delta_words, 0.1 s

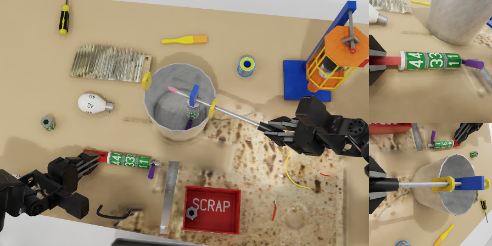R 207 906 238, -66 70 26, 39 3 92, 20. L -244 1058 198, 57 61 55, -10 71 -69, 12. Camera 1087, 0 96 27, 100 0 0

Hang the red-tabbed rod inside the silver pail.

R left 16 up 2 away 7 tipaway 0 close 20 L right 0 close 12
